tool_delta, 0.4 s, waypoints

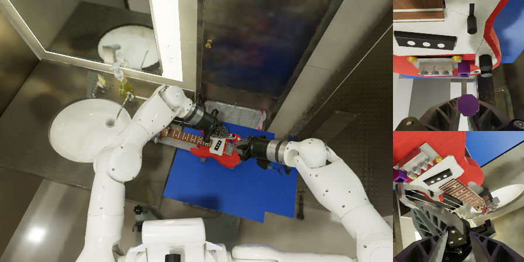R 160 874 376, -70 59 40, -66 -31 -69, 19. L 143 938 446, 78 59 -22, 28 -1 96, 5. Camera 1083, 1 90 44, 100 -1 0

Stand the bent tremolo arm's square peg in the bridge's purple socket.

R500500500500500500501 L504500502500499499495
